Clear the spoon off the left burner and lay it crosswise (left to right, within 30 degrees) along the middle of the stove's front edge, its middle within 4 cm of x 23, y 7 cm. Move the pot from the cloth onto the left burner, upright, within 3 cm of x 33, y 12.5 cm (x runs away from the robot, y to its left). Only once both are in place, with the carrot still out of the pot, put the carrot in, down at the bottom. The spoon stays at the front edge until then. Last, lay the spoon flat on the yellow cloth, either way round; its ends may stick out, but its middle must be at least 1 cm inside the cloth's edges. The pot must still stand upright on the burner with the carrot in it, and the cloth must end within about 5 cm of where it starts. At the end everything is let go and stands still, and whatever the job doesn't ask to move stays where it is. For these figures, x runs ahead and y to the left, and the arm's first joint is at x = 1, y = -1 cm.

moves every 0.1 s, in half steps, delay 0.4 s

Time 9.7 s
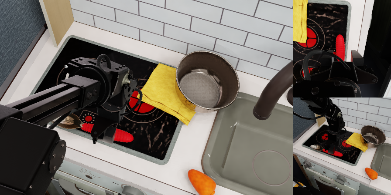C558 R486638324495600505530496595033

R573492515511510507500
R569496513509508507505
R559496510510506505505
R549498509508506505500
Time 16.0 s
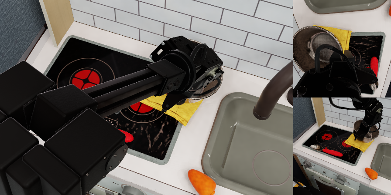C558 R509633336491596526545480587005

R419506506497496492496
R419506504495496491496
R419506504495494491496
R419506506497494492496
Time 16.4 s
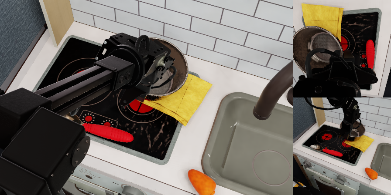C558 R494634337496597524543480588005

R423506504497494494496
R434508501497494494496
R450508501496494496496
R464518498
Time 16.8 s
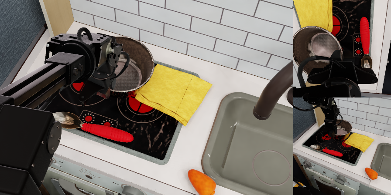C558 R480634339503598521543480588005

R476526498498498498496
R482526500
R482526496496498498496
R486522497
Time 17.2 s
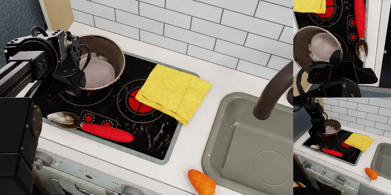C558 R468634340506598520540479589005

R490518495
R494518495
R496520496
R498522496
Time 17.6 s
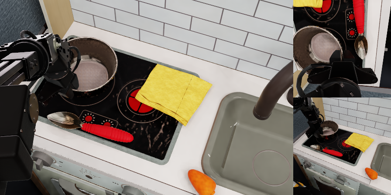C558 R465637340508598520540479589005

R499522494
R499518494496498500524
R497514492496500500524
R499512492496500500517
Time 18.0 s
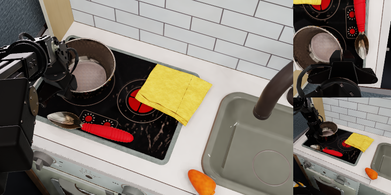C558 R465639341508598521540478589005

R499510494
R497510492
R497510492
R499508492
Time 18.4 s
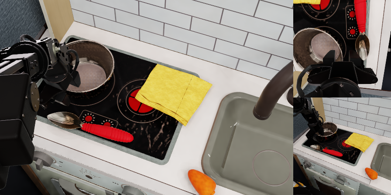C558 R465640341508597521540478589026

R500504498
hold
hold
hold
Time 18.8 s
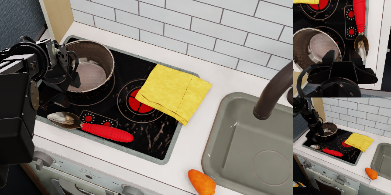C558 R464641341508598520540478589027

hold
R497476494
R495454489
R517434476498506502505
R537420468500510504505
R556446463500512504500
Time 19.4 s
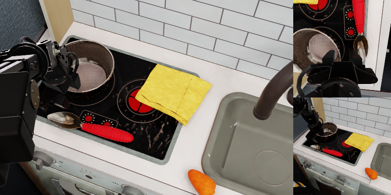C558 R464641340508598519540479589027

R568478463500518504500
R570494461496518504500
R549496473496514504500
R547494475498514504500
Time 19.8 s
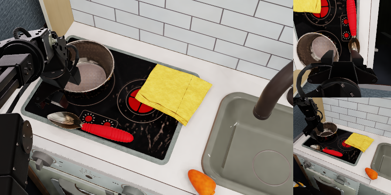C558 R468630335508598517540481590032

R556496465496514504500
R568498459495520506500
R549498471498516504500
R547496471498514504500
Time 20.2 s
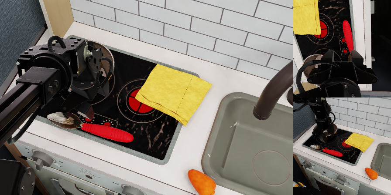C558 R479629329508599514547484587032

R558496466498512504500
R568496459495520506500
R545498470498516504500
R545500472498514504506
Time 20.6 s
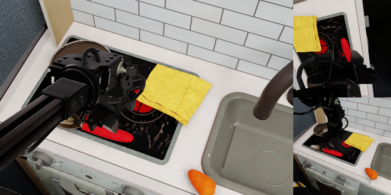C558 R489629323507599510554488583032

R556502465495514506506
R568502459495518506500
R547502473498514504500
R547504477500514502513
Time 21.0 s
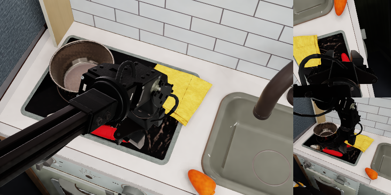C558 R499629316506600507560491579033

R549504475498512504513
R551506473498514504507
R543504476498512502500
R534502479498510502500
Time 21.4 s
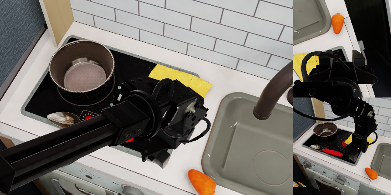C558 R508630309504600503566495575040

R527506487500508502505
R521508490500506500505
R517510492
R517508494
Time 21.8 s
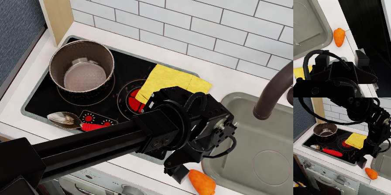C558 R516632305502600501571498570049

R517508494502504500500
R517506494
R517506494500504500500
R513504495
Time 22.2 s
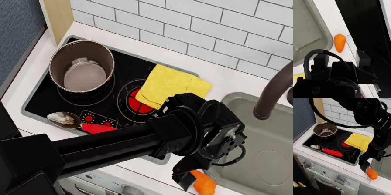C558 R519634303500600500573500569053

R510500499
R508496499
R508496499
R508496501
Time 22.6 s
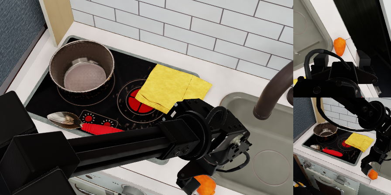C558 R520636302499600499573501568054

R510496501
R506496499
R504498498
hold
hold
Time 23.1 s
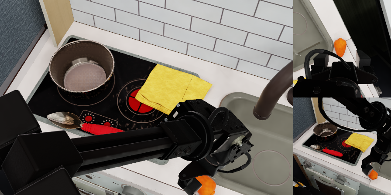C558 R521636302500600500574500568054

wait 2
R500520500
R502542500
R498556498
R496558496
R492548495
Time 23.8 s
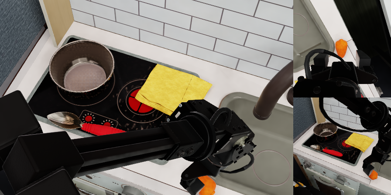C558 R522636302501600500574499567054

R492536495
R492520495498500504460
R491510493498502504460
R492504495500502502460
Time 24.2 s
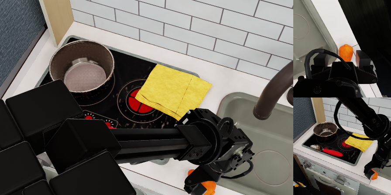C558 R524645303502600501574497568054

R492504495500500502472
R494504495498500502472
R494502495498500502472
R492484499
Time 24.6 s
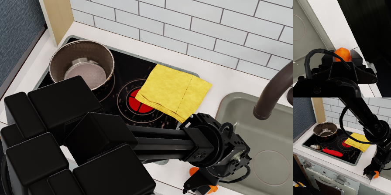C558 R523648303502600501574498567029

R489466505
R487452509
R490442515
R497462514
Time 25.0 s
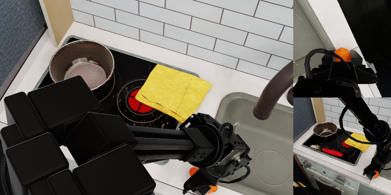C558 R523648303501600500574499568029

R501484512
R501494508
R501494508
R501494508
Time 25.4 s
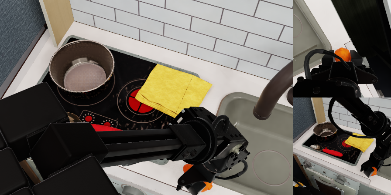C558 R520641302498600499574502567029

R501494508
R501496506
R502496502
hold
hold
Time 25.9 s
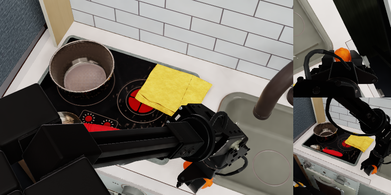C558 R520640303499600499574501567029

hold
hold
R480488520500494500490
R460476538500488500490
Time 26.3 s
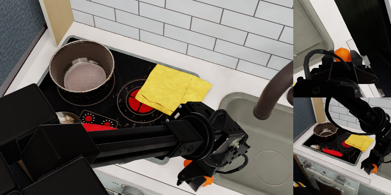C558 R520640303499600499574501567029

R469480533502488498490
R468480535502486498490
R460476540500486500490
R451472549500482498490
R467482533500488498490
R467490533500486500490
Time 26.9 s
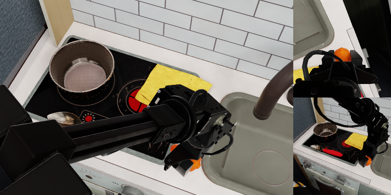C558 R515636309500600499569501572029

R456490542500486500490
R447488551500482500490
R464494535500486500490
R464500535500488500490
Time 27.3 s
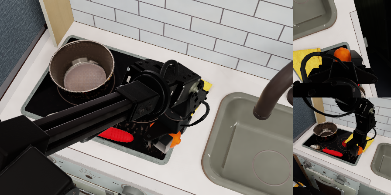C558 R507632316500600499563501578029

R456502542500486500490
R445502551500480500490
R463504532498488502490
R463506532498488502490
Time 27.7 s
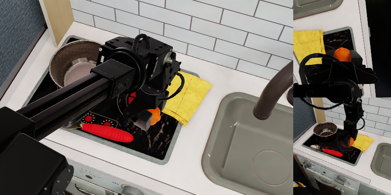C558 R499629325501600500555499583029

R456504542498486502490
R445506551498484502490
R462506534498490502490
R463506532498488500490
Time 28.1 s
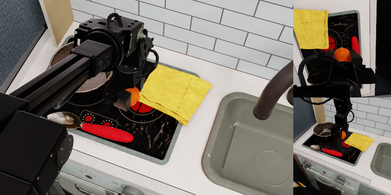C558 R491629333502600501547498588029

R454506542500486500490
R445506551500482500490
R463508530498488502490
R472530523498492502490
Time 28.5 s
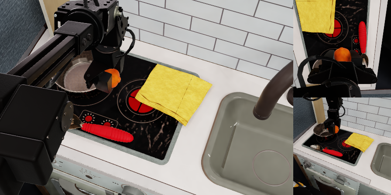C558 R483629341501600501539499592029

R476544524498494500490
R476542520498494500490
R487540509
R498538504
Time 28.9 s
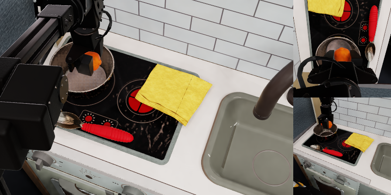C558 R475629349501600501530498595029

R500536500
R498532498
R500528496
R499522494
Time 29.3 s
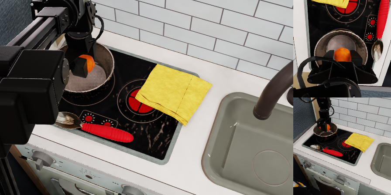C558 R471636353501600501527498596029

R499522494
R501522494
R499526494
R499524494
